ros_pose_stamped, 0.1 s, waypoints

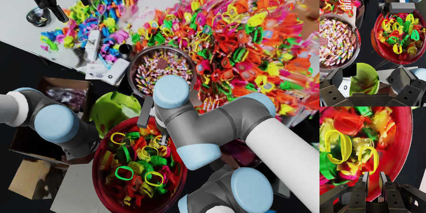R 99 -35 153, 0 0 -100, 100 6 0, 17. L 248 270 450, -17 -45 -88, -99 5 16, 85. Camera -90 -71 766, 41 14 -90, 32 -95 0
right_pose: {position: {x: 0.0994, y: -0.0349, z: 0.1530}, orientation: {x: 0.685, y: 0.729, z: -0.003, w: 0.000}}
right_gripper: {position: 0.0172}
left_pose: {position: {x: 0.2478, y: 0.2702, z: 0.4499}, orientation: {x: 0.679, y: -0.691, z: 0.107, w: 0.225}}
left_gripper: {position: 0.0849}

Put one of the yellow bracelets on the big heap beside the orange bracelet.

right_pose: {position: {x: 0.0998, y: -0.0332, z: 0.1480}, orientation: {x: 0.683, y: 0.730, z: -0.002, w: -0.001}}
left_pose: {position: {x: 0.2477, y: 0.2703, z: 0.4498}, orientation: {x: 0.679, y: -0.689, z: 0.111, w: 0.229}}
